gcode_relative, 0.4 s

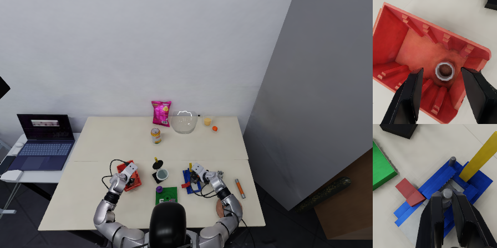R 365 -105 76, 38 59 -71, 83 -56 -1, 11. L 360 258 82, 48 -13 -87, -58 -79 -20, 43. Camera -107 -39 1089, 65 -2 -76, -2 -100 2

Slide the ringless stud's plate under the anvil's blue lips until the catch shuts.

T1 G91 G1 X11.0 Y2.7 Z0.0 A0.0 B0.0 C0.0 S0.0
T2 G91 G1 X0.0 Y0.0 Z0.0 A0.0 B0.0 C0.0 S42.4
